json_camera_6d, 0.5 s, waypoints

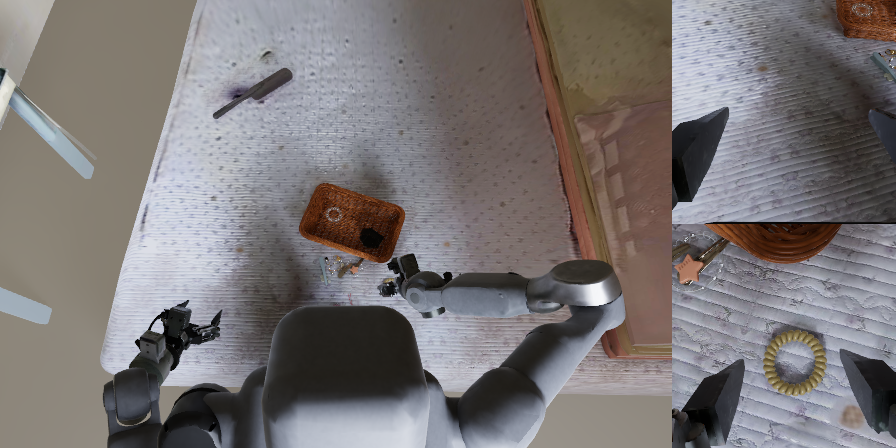R 167 175 1401, -16 6 99, 93 -33 17, 67. L -325 204 1158, 22 -42 88, 96 24 -13, 88. Camera 1380, 0 -44 -90
{"right": {"position": [0.167, 0.175, 1.401], "rotation": [-0.332, -0.943, -0.001, 0.929, -0.328, 0.170], "gripper": 0.067}, "left": {"position": [-0.325, 0.204, 1.158], "rotation": [0.153, -0.874, -0.461, 0.962, 0.238, -0.132], "gripper": 0.088}}

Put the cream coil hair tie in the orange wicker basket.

{"right": {"position": [0.170, 0.191, 1.431], "rotation": [-0.329, -0.944, -0.002, 0.931, -0.324, 0.168], "gripper": 0.067}, "left": {"position": [-0.325, 0.204, 1.158], "rotation": [0.153, -0.874, -0.461, 0.962, 0.238, -0.132], "gripper": 0.088}}
